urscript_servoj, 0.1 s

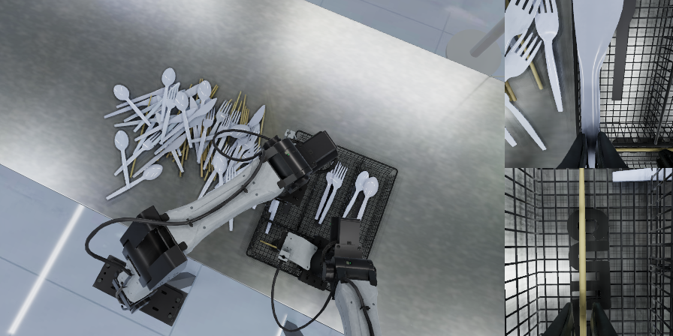R joints 21 89 48 -42 -22 -71, 228 -79 31, -3 38 -92, 100 4 -1, 14. L joints -31 115 103 -77 0 -34, 335 34 116, 2 0 -100, 6 -100 0, 9. Camera 166 18 1002, 21 10 -97, 43 -90 0
servoj([0.3586, 1.5585, 0.8305, -0.7266, -0.3785, -1.2315]) # right
rq_move(218) # right
servoj([-0.5344, 2.0036, 1.7890, -1.3370, -0.0087, -0.5889]) # left
rq_move(233) # left

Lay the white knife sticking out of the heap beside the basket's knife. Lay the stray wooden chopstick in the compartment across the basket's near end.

servoj([0.3586, 1.5512, 0.8705, -0.7797, -0.3811, -1.2313]) # right
rq_move(220) # right
servoj([-0.5861, 2.1740, 1.9281, -1.3321, 0.0005, -0.6228]) # left
rq_move(255) # left
